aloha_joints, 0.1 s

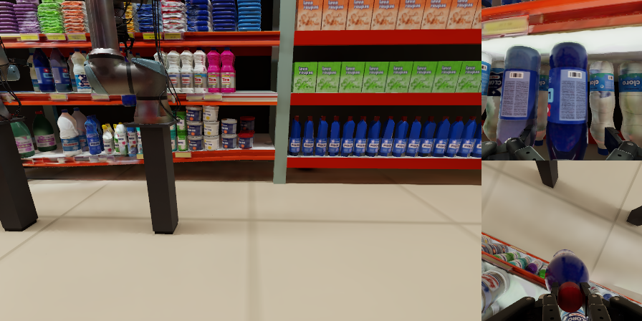R joints 111 -85 88 -92 -90 -4, 444 -41 798, -2 -1 -100, -42 91 0, 30. L joints 118 -68 133 -232 -129 8, 501 576 750, 96 -20 -18, 20 98 -1, 87. Camera -962 -732 644, 95 3 -30, 3 -100 0
[2.052, -1.184, 2.328, -4.055, -2.244, 0.142, 1.00, 1.936, -1.478, 1.528, -1.600, -1.578, -0.062, 0.35]

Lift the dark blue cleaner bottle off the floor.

[2.052, -1.184, 2.328, -4.055, -2.244, 0.142, 1.00, 2.113, -1.323, 1.255, -1.491, -1.573, 0.037, 0.00]
